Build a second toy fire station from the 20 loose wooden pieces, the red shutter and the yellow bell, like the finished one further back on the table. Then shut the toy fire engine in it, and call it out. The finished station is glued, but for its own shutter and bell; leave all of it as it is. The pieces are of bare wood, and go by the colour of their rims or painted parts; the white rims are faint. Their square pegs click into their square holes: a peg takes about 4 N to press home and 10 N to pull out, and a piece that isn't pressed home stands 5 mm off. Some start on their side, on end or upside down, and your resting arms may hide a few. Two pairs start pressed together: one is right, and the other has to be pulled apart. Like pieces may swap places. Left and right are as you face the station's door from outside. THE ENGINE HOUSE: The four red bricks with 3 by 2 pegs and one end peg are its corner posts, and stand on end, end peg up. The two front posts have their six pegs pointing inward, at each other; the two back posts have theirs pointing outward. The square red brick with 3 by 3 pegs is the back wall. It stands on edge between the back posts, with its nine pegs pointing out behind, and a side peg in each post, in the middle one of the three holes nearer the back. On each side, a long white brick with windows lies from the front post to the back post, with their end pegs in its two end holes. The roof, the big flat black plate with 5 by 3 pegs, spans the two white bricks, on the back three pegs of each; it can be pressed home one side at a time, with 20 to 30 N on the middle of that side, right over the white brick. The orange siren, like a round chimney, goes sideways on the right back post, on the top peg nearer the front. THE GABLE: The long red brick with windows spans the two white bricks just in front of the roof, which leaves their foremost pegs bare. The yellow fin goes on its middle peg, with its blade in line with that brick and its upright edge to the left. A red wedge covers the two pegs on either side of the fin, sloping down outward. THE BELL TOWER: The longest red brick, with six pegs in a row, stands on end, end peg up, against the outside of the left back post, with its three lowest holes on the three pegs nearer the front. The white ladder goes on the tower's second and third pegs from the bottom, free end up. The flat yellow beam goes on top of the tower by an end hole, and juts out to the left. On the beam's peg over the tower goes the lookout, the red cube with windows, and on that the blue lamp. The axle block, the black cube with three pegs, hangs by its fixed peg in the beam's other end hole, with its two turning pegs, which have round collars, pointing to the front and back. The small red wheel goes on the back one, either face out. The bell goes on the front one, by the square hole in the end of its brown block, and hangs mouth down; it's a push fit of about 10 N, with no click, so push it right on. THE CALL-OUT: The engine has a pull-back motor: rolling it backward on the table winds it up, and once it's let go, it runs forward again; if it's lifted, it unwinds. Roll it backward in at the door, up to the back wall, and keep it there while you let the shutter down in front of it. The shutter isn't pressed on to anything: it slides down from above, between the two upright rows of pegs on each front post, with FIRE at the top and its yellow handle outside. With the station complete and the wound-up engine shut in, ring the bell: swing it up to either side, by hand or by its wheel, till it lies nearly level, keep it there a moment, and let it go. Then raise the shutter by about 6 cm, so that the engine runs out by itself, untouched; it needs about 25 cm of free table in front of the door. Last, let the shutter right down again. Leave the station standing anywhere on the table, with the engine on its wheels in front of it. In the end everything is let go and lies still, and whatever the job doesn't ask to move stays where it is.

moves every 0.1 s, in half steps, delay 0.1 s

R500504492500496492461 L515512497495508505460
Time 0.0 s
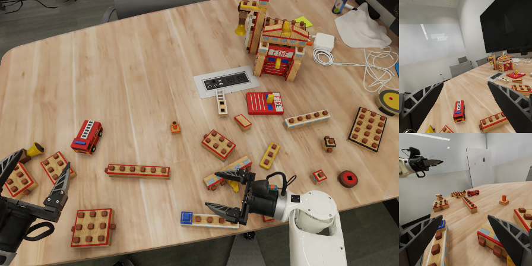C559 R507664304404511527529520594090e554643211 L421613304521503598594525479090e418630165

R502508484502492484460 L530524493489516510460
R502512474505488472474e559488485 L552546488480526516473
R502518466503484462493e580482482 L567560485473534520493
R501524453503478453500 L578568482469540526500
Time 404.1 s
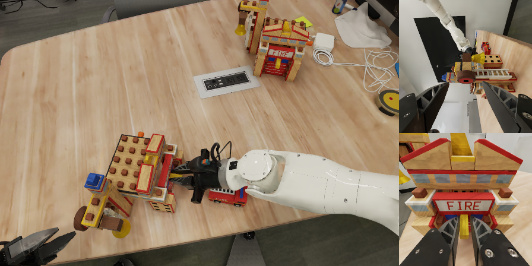C559 R479666314414549515517500599022e592593270 L426641275583498556500600503067e379580192

R503508495
R503508497
R503508497
R502506499
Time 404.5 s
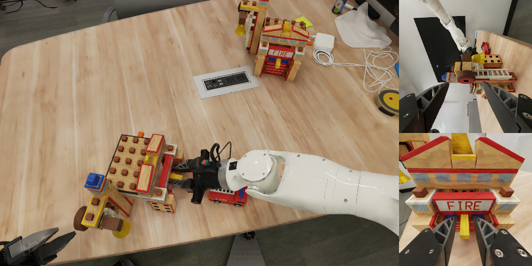C559 R479667313414549515517500599029e592593270 L426641275583498556500600503067e379580192

R513498497
R524488495
R539476493
R545466492e541482465
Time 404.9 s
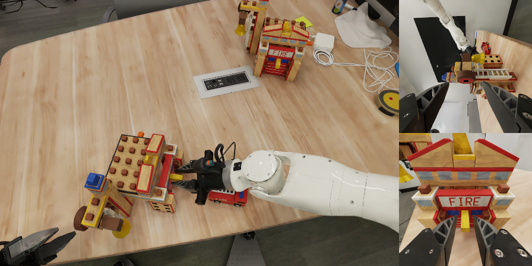C559 R483665312414550515517500598029e595591267 L426641275583498556500600503067e379580192

R551442494e548474456
R549420493
R538420497
R527430498
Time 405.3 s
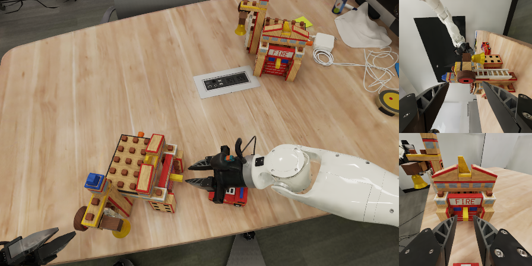C559 R493654311415550515517501598029e603586260 L426641275583498556500600503067e379580192

R517450498
R510466500
R504484499
R500492500
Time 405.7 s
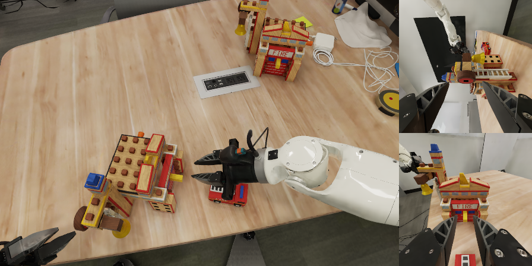C559 R497646310415550515517500598029e607582255 L426641275583498556500600503067e379580192

R498496500
R500496502
R500496502
R500496502
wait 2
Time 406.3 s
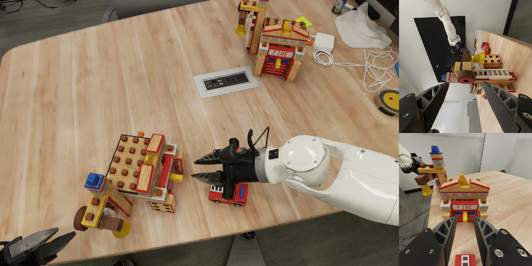C559 R497645310414550515517500599029e607581255 L426641275583498556500600503067e379580192

hold
hold
hold
hold
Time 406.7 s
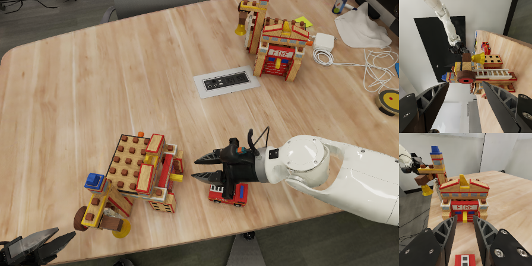C559 R497645310414550515517500599029e607581255 L426641275583498556500600503067e379580192

hold
hold
hold
hold
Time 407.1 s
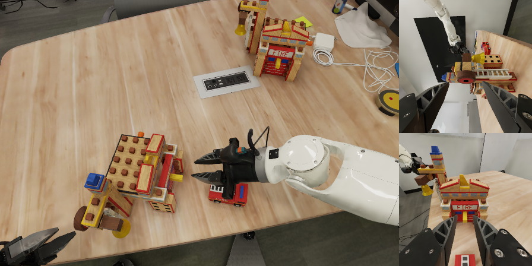C559 R497645310414550515517500599029e607581255 L426641275583498556500600503067e379580192

hold
hold
hold
hold
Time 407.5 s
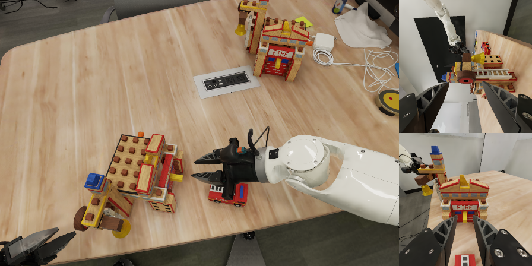C559 R497645310414550515517500599029e607581255 L426641275583498556500600503067e379580192

done
